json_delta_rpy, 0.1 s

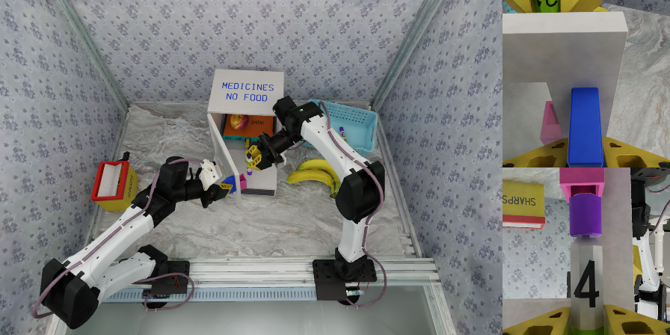R 270 1 267, -35 81 -47, -92 -39 0, 16. L 217 69 227, 35 -83 -43, -92 -39 0, 12. Camera -161 -1 978, 50 0 -86, -1 -100 0

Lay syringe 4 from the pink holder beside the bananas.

{"right": {"position": {"x": -0.5, "y": -2.9, "z": -1.5}, "rotation": {"roll": -0.3, "pitch": -1.5, "yaw": 0.6}, "grip": 0.00}, "left": {"rotation": {"roll": 0.0, "pitch": 0.0, "yaw": 0.2}, "grip": 0.00}}
